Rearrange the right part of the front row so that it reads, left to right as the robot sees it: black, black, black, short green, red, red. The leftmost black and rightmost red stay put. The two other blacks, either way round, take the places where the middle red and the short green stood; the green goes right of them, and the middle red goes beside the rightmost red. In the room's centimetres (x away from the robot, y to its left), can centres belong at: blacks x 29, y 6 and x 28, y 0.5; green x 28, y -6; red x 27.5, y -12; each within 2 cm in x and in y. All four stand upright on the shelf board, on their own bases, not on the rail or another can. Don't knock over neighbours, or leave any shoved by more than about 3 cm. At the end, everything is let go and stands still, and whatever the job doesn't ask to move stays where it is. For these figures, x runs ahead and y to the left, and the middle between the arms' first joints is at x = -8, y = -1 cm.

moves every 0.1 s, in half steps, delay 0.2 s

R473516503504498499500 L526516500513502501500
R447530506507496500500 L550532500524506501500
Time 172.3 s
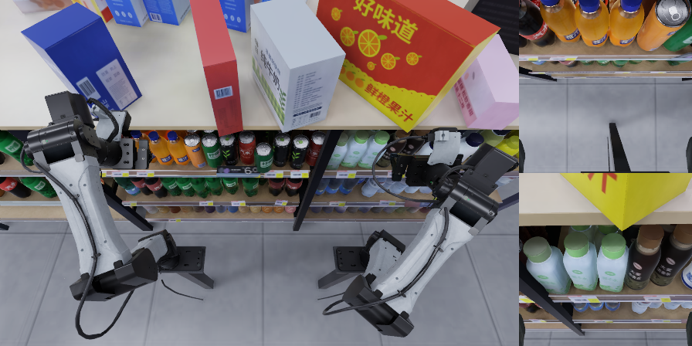C561 R595645347496556583600503503098 L418644346498589546600501501098

R413550507511496502495 L586548496542508499492
R406564510512506507495 L605556496554504495492
R412576512511520509494 L609568495556500490491
R436574523514538510500 L595570502554488488495
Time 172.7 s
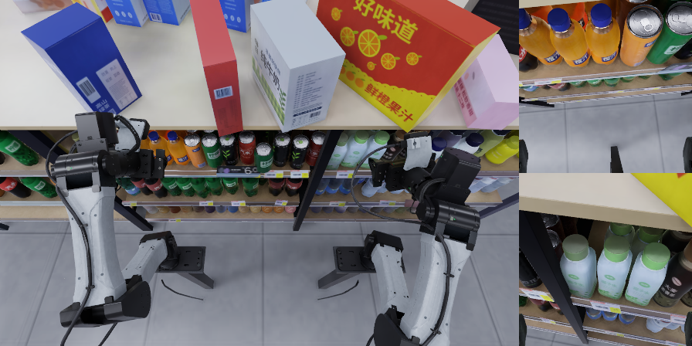C561 R574653348476550583596499529094 L434652346506576565599504486091

R443566533523544509495 L578572520556478487493
R437562535525540510500 L568564534562470485495
R432566535523534506495 L561556541567470485493
R420568531521524503500 L560554544566476488495
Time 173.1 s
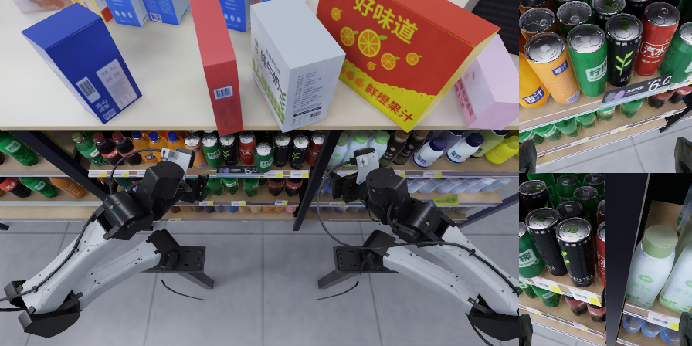C561 R553666350472543586595502530088 L459666347522552582596501474082

R411572525522516500495 L540550536552480499495
R404576522521508498500 L525552524536486515500
R402580519518504495495 L506532513520490520500
R400582518518500491500 L495518503509494521500
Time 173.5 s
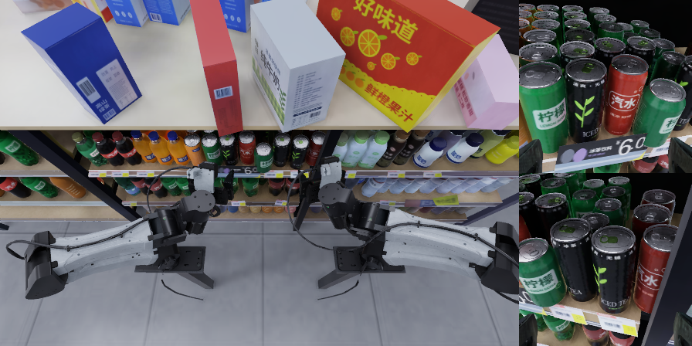C561 R533678354472530591596506527082 L472674353521519596598491480075

R401580524517498489500 L492504498504496514500
R404576532516498487500 L496492501504498507500
R424550545512500490500 L497492499
R438520555510500493500 L499492498
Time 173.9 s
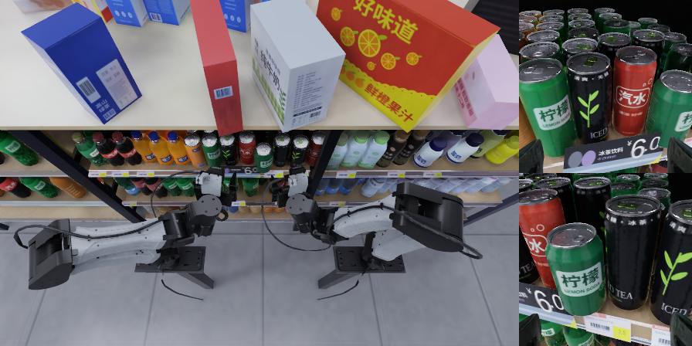C561 R515694358470523593595503530078 L471678354517519597598501482075

R464496543508500497500 L499492498
R477490527 L500492500
R483488514 L500492500
R483488511 L500492500
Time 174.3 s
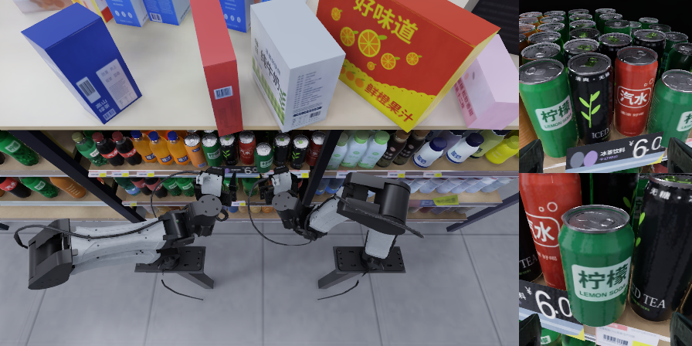C561 R509698363471521593595498531078 L471678354517519597598502483075

R486488512 L500492500
R486486512503500505500 L500492500
R486486512503500505500 L500492500
R488488510503502505500 L500492500
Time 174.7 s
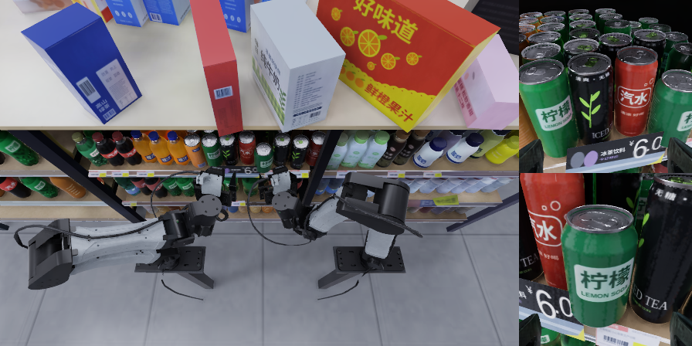C561 R509698363470521593595497531078 L471678354517519597598502483075

R489488512503502505500 L500492500
R489488512502502506500 L500492500
R489488512 L502494499
R489488512 L502494499
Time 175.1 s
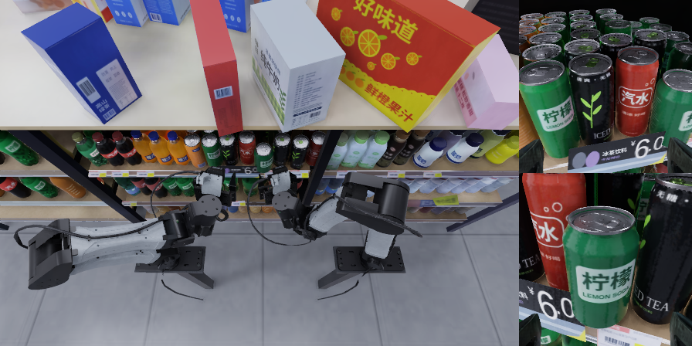C561 R508698363470521593595497532078 L471678354516519597598503483075

R489488512 L502496499
R488488510 L502496499
R488488510 L502496499
R488488510 L502496499
R488488510 L501496502
R489488512
R492492510
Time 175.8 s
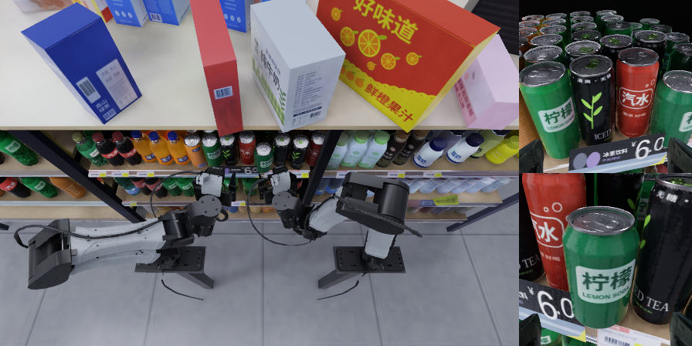C561 R508697364470520593595498532078 L471677354516518597598503483075

R496498505
R498500504
R498500504
R498500504
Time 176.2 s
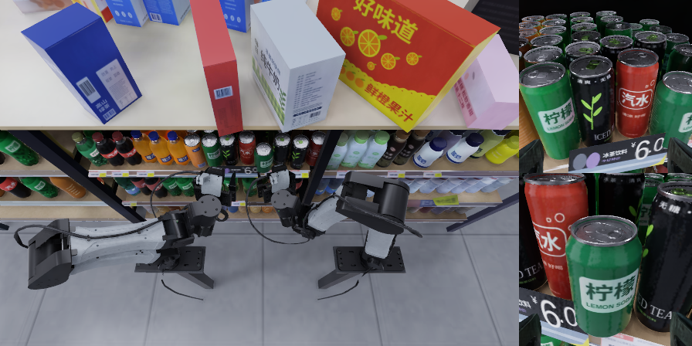C561 R507696364470520593595499531078 L471677354516518597598503483075

R498500504
R498500504
R497500502
R497498502
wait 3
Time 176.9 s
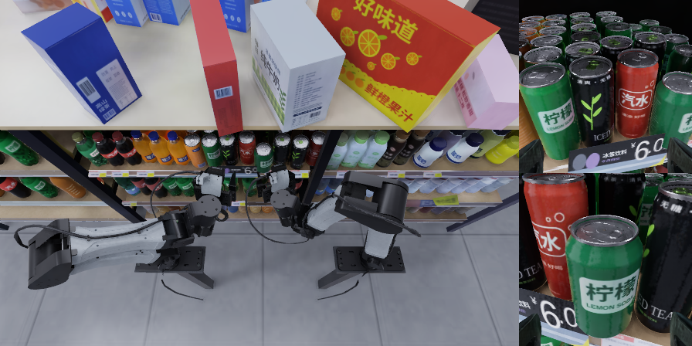C561 R507696365470519593595499531078 L471677354516518597598503483075

R490508525500500500495
R481518548500500500495
R475520567
R471514572
R469504566
R471502558502494499500
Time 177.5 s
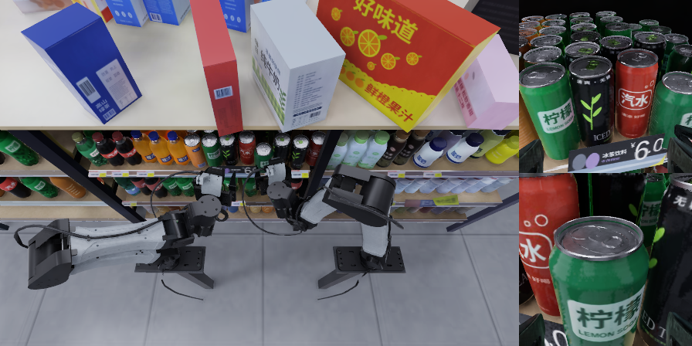C561 R505700375473520594596500528074 L471677354516518597598503483075

R482504534501494497500
R491506515499496496500
R498504504499496496478
R498504501501498497478
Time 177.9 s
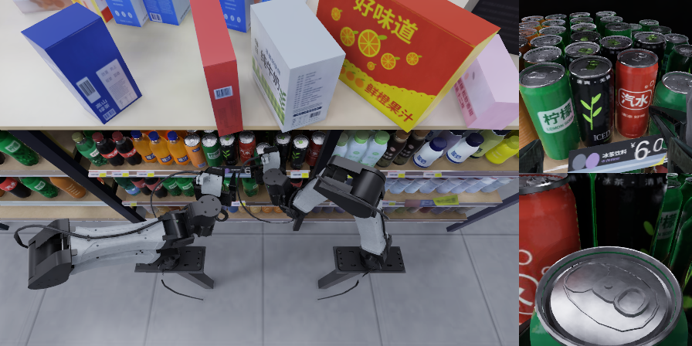C561 R501700383470519594595501530074 L471677354516518597598503483075

R500504500501498497488
R499504498501498497488
R500504500501500497488
R499472498503500498490
R501440497506498498490
R503408479509498499490
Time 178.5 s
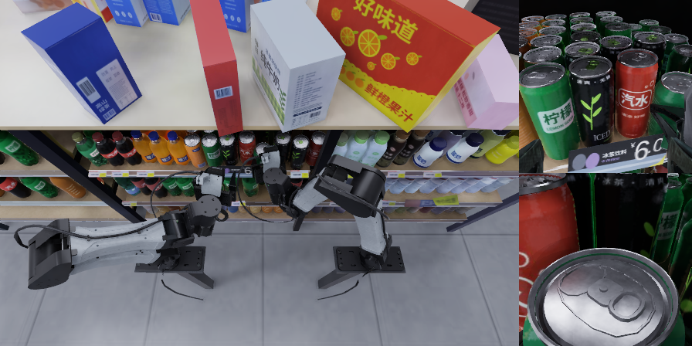C561 R501700383471519594595501530065 L471677354516518597598503483075

R505378463515498505490
R530382430517502511490
R554412397514504510490
R603446398508510504490 L524502501499520498500
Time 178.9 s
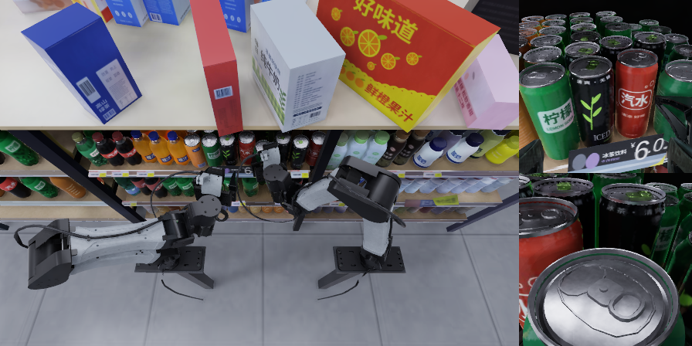C561 R501689379469518593595498532065 L471677354516518597598503483075

R638456419507516503490 L547506505499542498500
R657448437507522507490 L565518508499558503500
R658442441508524512490 L578536501499570513500
R628452451506518513490 L592562502498578518500
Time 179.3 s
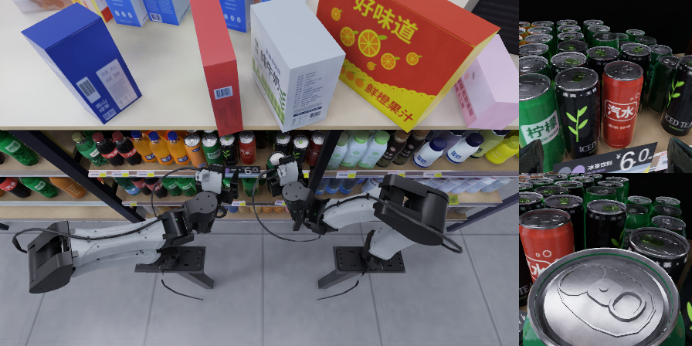C561 R520684363471518594595494530065 L475673356529513595596495472075

R601460460507516514490 L603580504496582519500
R558474479505510511490 L593590503493568519500
R531486489506508508490 L578592499490552518500
R516494495504506507490 L548556492495534511500
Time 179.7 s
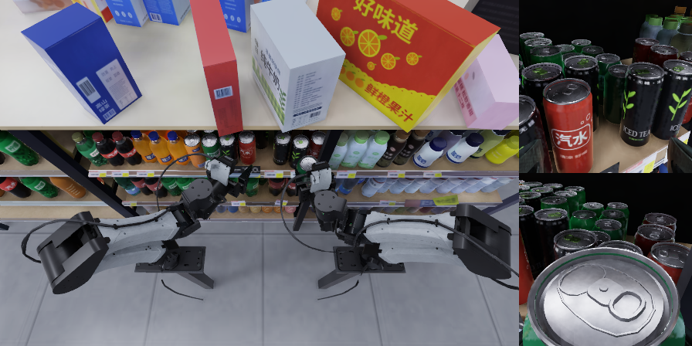C561 R537678357477516596597496524065 L488680361556514581582499443075

R513498494503504505490 L523530492498520508500
R511498495502504503490 L511502495502510503500
R511496495503504505490 L506500498
R511494495503504505490
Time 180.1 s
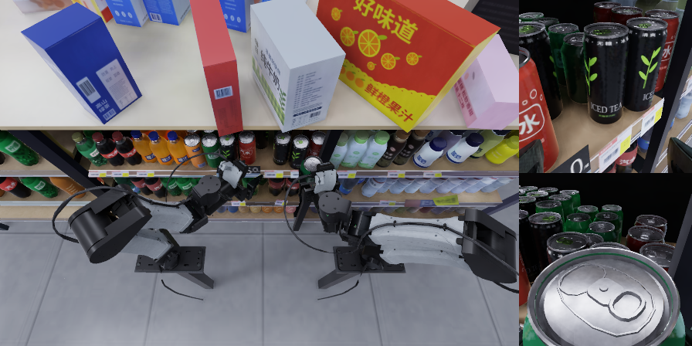C561 R537677357477516596597497523065 L494687360566519573574500433075

R511496495503504505490
R511496495503504505490
R511496495503504505490
R511494495503504505490
R511494495503504505490
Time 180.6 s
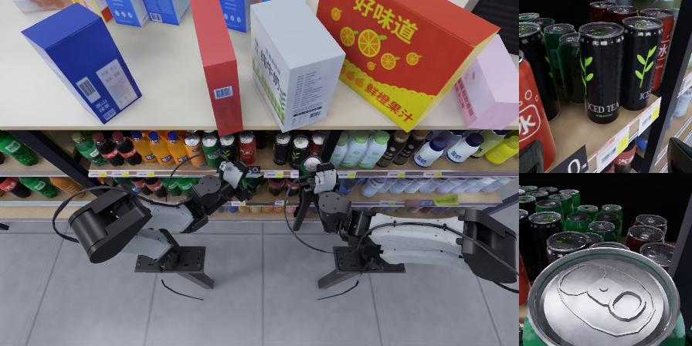C561 R537678357477516596597497523065 L494687360567519572573501432075

R509494496503504505490
R507494496
R507494496
R506494498
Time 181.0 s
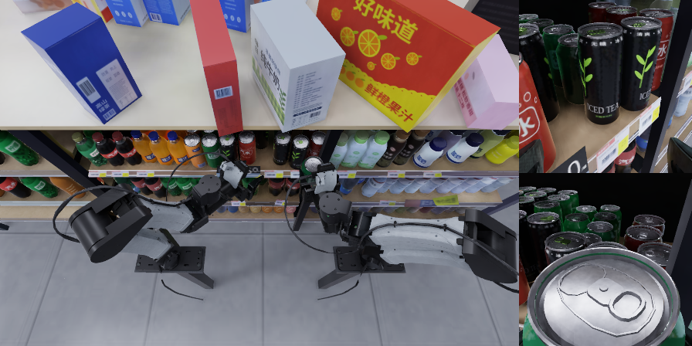C561 R538677356478515596597497523065 L494687360567519572573502432075

R506494498
R506494498
R506496498
R506496498
R506496498
R508498497
R508496497
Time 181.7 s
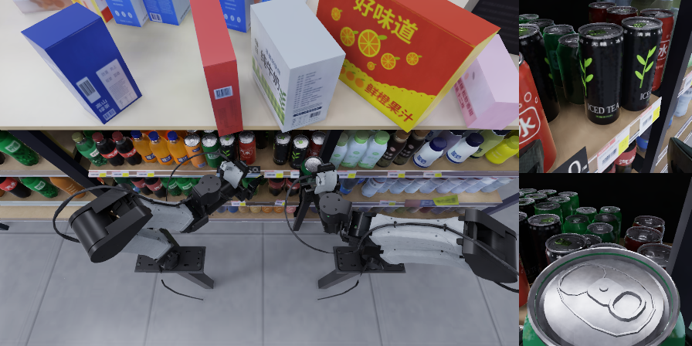C561 R538677356478515596597497523065 L494687360567519572573502432075

R508496497
R506496498
R506496498
R506496498
R506496498 L516514521500500500493
R506496498 L534526540500500500493
R506496498 L550546558497500502494
R505498497 L556552564
R503498498 L560546566
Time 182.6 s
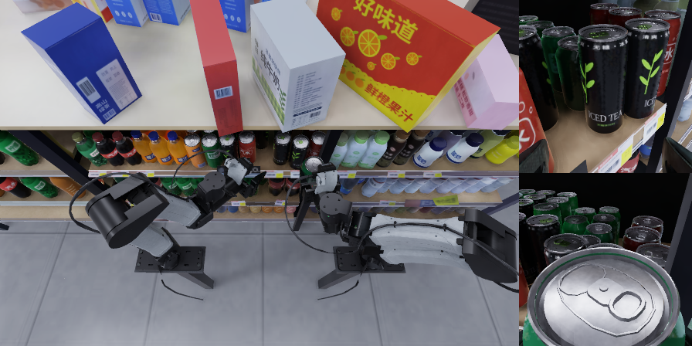C561 R538677356479514597598498522065 L499690367566518573574502432068

L560540566
L558522562
L557512561
L551508552
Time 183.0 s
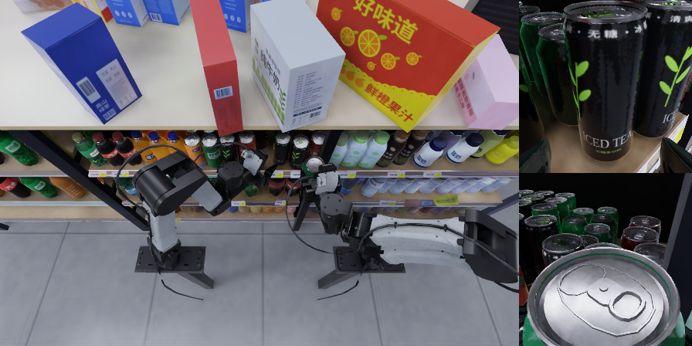C561 R538677356479514597598498521065 L510697379566519573574501432066

L544514545
L525516524
L511514509
L502514499498502504476
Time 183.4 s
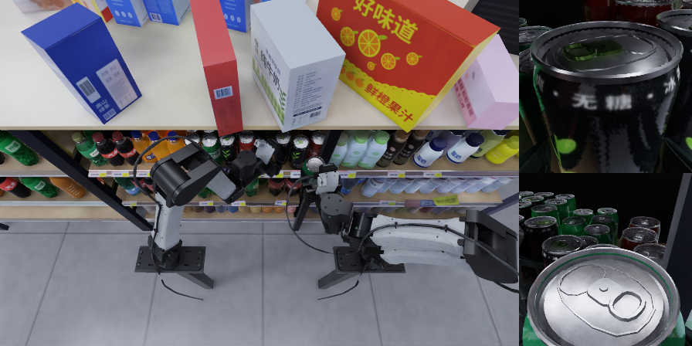C561 R539677356479514597598498521065 L518696388567517573574501432066

L499516498498502504476
L499516498498500504486
L499516498497500502486
L499516498497500502486
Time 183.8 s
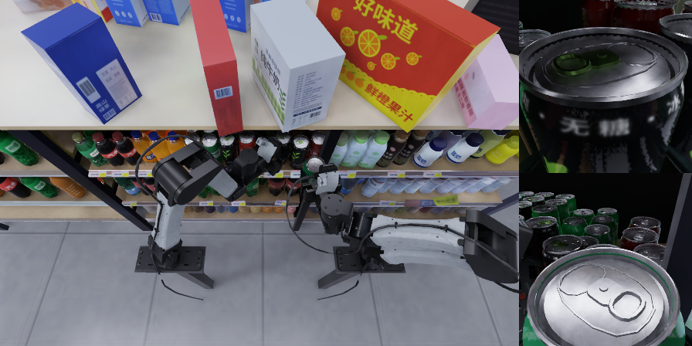C561 R539677356479514597598499521065 L519696388567517572573501432057

L499488498
L497460499500500500490
L489426491503500498490
L482394483509500492490
L455394458512500490490
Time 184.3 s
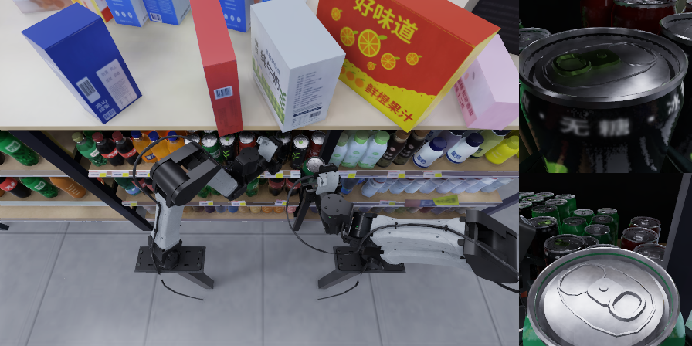C561 R539677356479514597598499521065 L519696388566522572573501432057

L428410435513500487490
L408448419509498492490
L403470415507496496490
R479514502499506498490 L396468418507480496490
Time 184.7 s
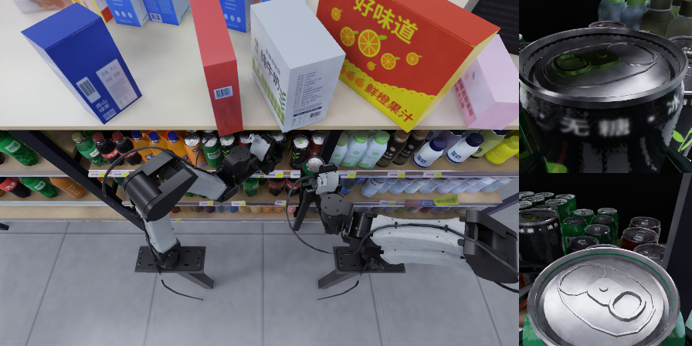C561 R539677356479514597598499521065 L509685380567518573574501432057

R461528502497512499490 L387456423508464494490
R431550505493522497490 L379452433508444494490
R411552511496532501490 L375456438507434493490
R403538521500538512490 L365458445508426490490
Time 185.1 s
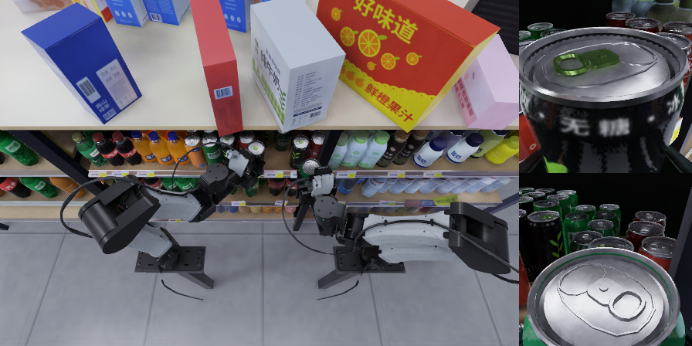C561 R533685355483518597598493519065 L493682365558519579580504440057

R411536528502542518490 L354462450508420490490
R444524539505536518490 L368468463509426489490
R469506547508528523490 L381470473510432486490
R490490535508518516490 L415484487507450488490
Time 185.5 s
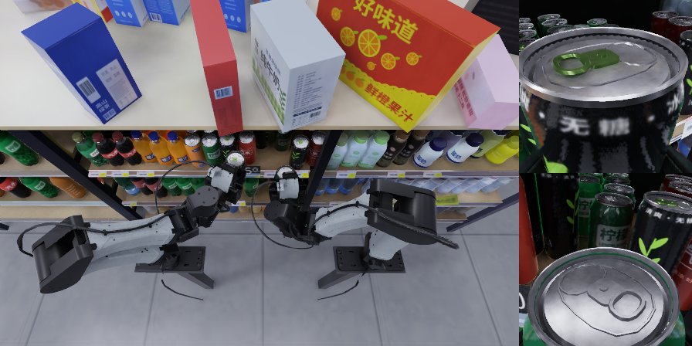C561 R517695358497522598599491505065 L478677355533517593594506465057

R502488525506514506490 L443492494505466489490
R504490514506510501490 L466496499504478492490
R500490512506510501490 L476500497502486496490
R502490511504510499490 L482502495502490496490
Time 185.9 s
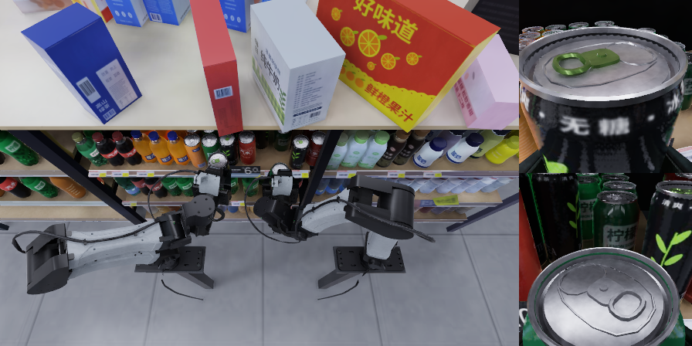C561 R515695361500520598600498501065 L470675354517514598598504482057

R502492511504510499490 L487500494502494496490
R500490512504508499490 L488500496502494496490
R500490512504508499490 L488500496502494496490
R500490512503508498490 L488500496502494496490
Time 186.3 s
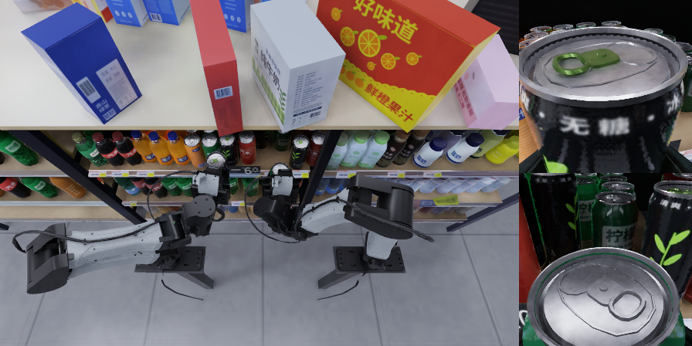C561 R515695361500520598600499500065 L469675354515514598599504484057

R502490511503508498490 L488500496502494496490
R500490512503508498490 L488500496502494496490
R500490512503508498490 L488500496502494496490
R500490512503508498490 L491502497502496496490
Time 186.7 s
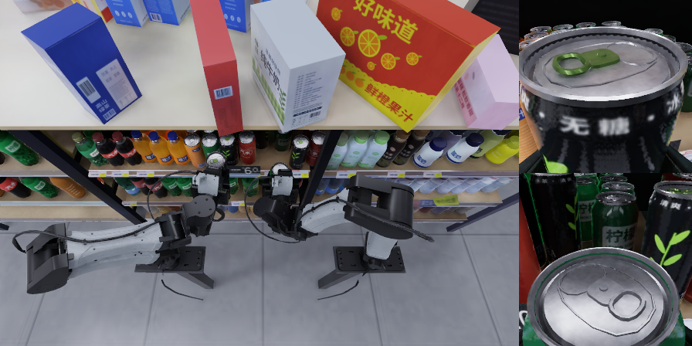C561 R515695361500520598600499500065 L469675354515514598599504484057

R500490512504508499490 L493504497
R500490512504508499490 L496504498
R502490511504508499490
R502492511503508498490
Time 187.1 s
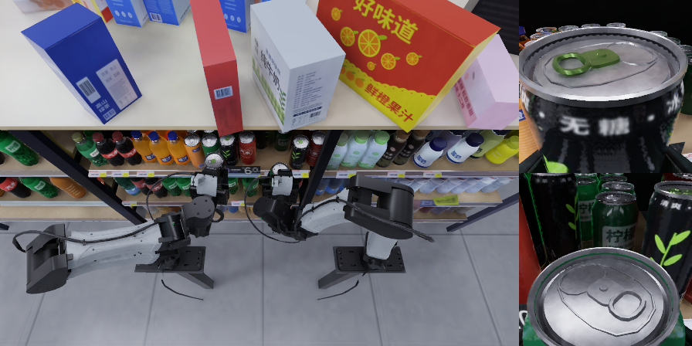C561 R515695361500520598600499500065 L468675354513513598599503486057

R502492511503508498490
R502490511503508498490
R502492511503508498490
R500490512504508499490
R500490512504508499490
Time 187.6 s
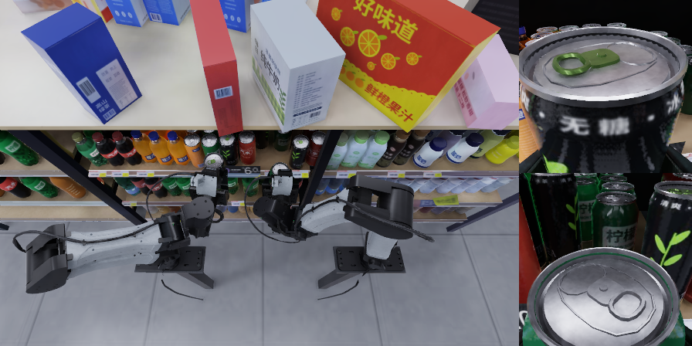C561 R515695361500520598600499500065 L467675354513513598599503486057

R500490512504508499490
R502490511503508498490
R502490511503508498490
R504490536503508498490
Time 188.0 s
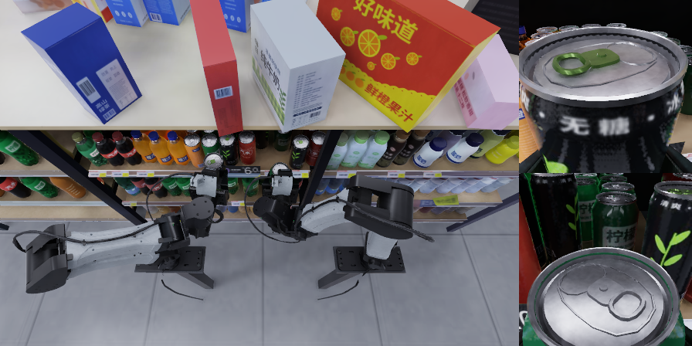C561 R515695361500520598600499500065 L467675354513513598599503486057

R505490562504508499490
R507494584503506493490
R505504590500502486490
R497504593499498484490
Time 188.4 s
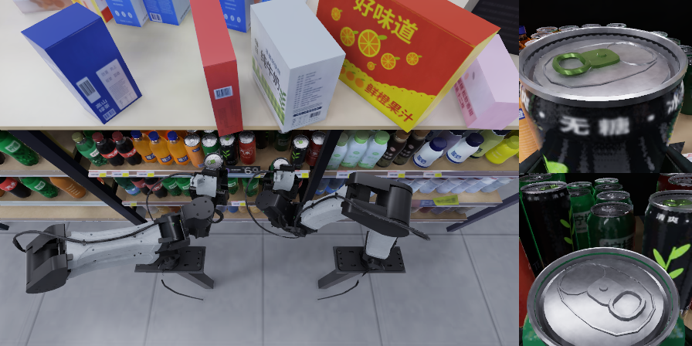C561 R517694368503517599600505496065 L467675354513513598599503486057

R490502593497496485490
R486510588497494488490
R484518585496494491490
R488536561497494492490
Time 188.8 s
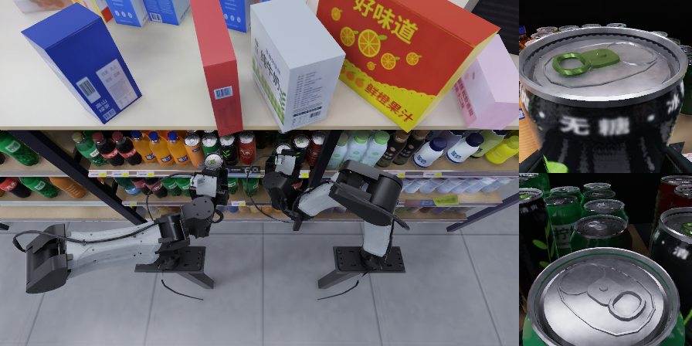C561 R518695382506517598600502494065 L467675354513513598599503486057

R491546537496496493490
R494536520496498493490
R495518518
R497516517497498495514
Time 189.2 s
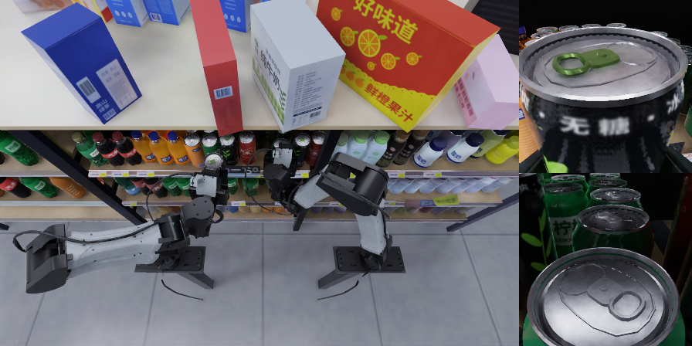C561 R517700388504518598600500496065 L467675354513513598599503486057

R497516514497498495509
R499516513497500495505
R500520512496500493500
R503520512496500493500
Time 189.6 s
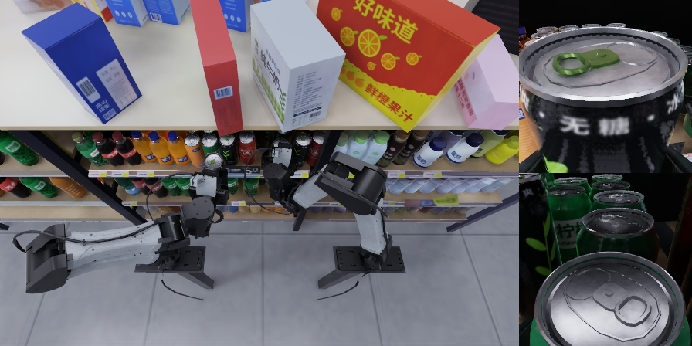C561 R516699388503517598600502497074 L467675354513513598599503486057

R503520512496500493500
R503520512496500493500
R500510486496500493500
R500500460496500493500
R499486429496498493500
R496468407498494497500
R480468422499476498500
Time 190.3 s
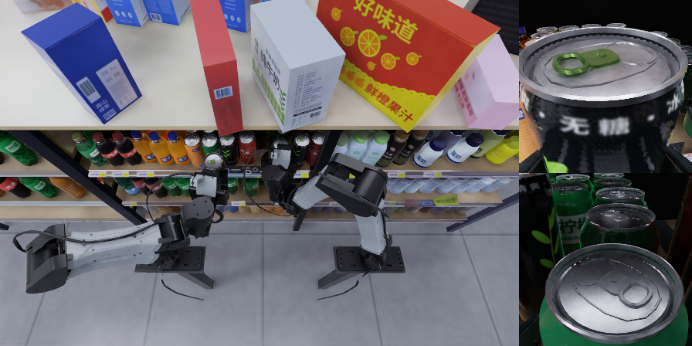C561 R515698383503519598600499498074 L467675354513513598599503486057

R471476445499460498500
R461492466497446492500
R447504475496436486500
R432508485496428483495
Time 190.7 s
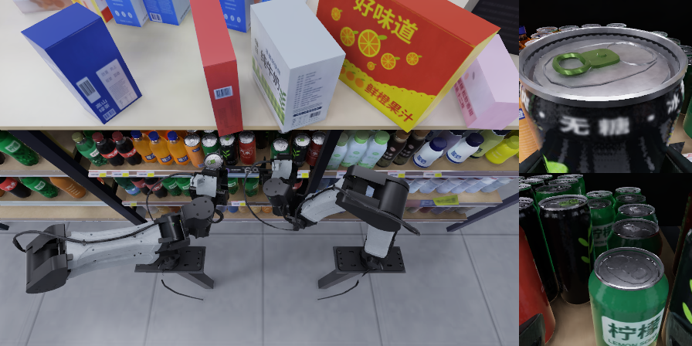C561 R512690372487515598599505512074 L467675354513513598599503486057

R425512492496426483495
R428520507496438483500
R432528516497450485500
R447524514498466489500
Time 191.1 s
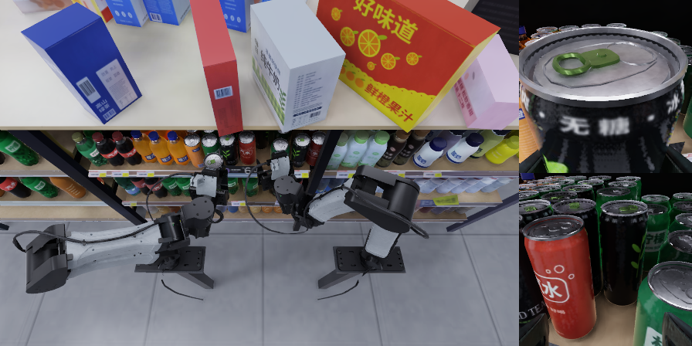C561 R503689372460517590591503541069 L467675354513513598599503486057

R459522508499476491500
R475518502497484492500
R483516504498490494500
R487516506498492494500
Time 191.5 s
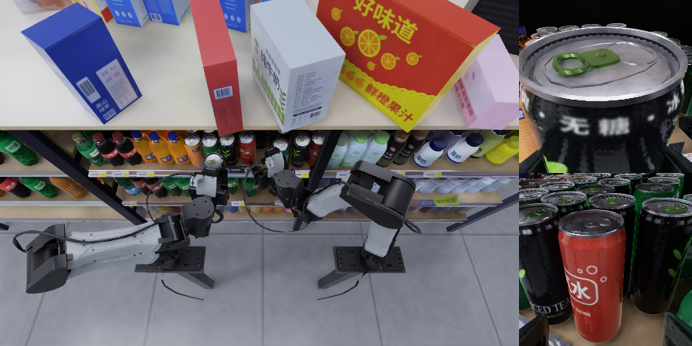C561 R498690373450517585586502551069 L467675354513513598599503486057

R488518508497494492500
R490518507497494492500
R490518507497494492500
R490518507497494492500
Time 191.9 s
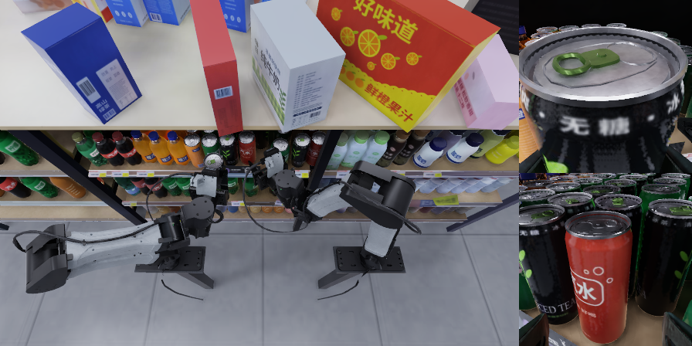C561 R498690373448517584585502552069 L467675354513513598599503486057

R491518508499494491500
R491518508499496491500
R491518508497496492500
R491518508497496492500
R490518507497496492500
R490520507497496492500
R490520507497496492500
R490520507497494492500
R490520507497494492500
R490520507497494492500
R493520507497496492500
R493520507497496492500
R493520507497496492500
R493520507497496492500
R491520508497496492500
R492516506498496494500
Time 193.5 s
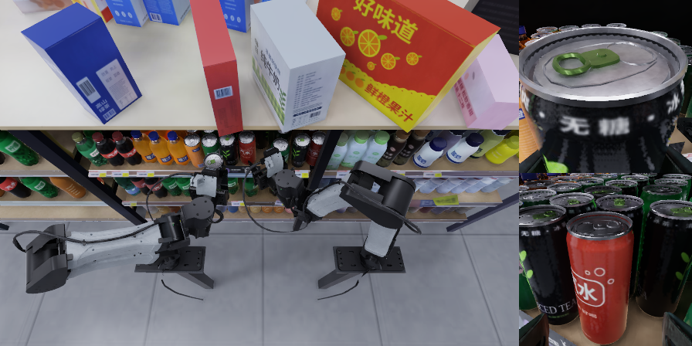C561 R498690373448517584585502552069 L467675354513513598599503486057

R494510502
R496506501
R497506502
R497506502
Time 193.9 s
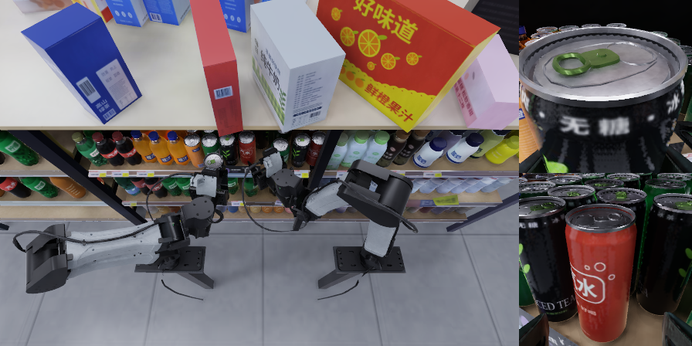C561 R497692373448519583585500553069 L467675354513513598599503486057

R484530520
R475554538
R465558559
R457544569497496495500
R453516567
R454508561
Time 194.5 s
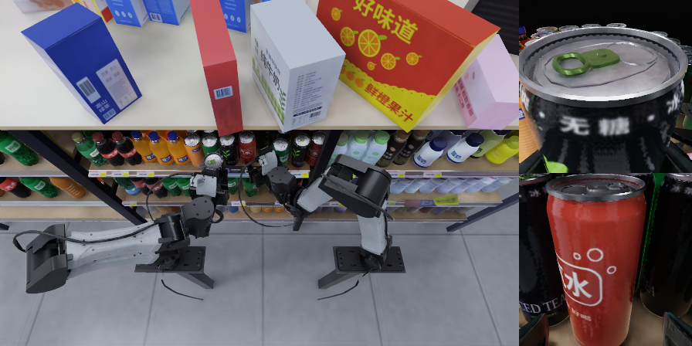C561 R493699382449520584586500552069 L467675354513513598599503486057

R470512534501494497500
R485514517
R493514504499496496475
R494510502498496497475
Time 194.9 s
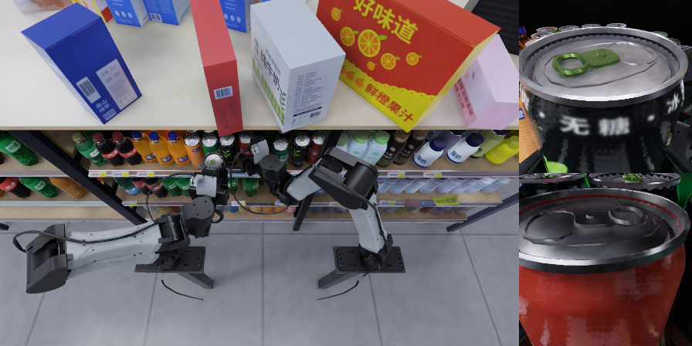C561 R488700390448519583585501553069 L467675354513513598599503486057

R497508502498498497488
R497508502499498498488
R497508502499498498487
R497478502502498499490
R497446502503498501490
R504412492507498503490
R511378481512498507490
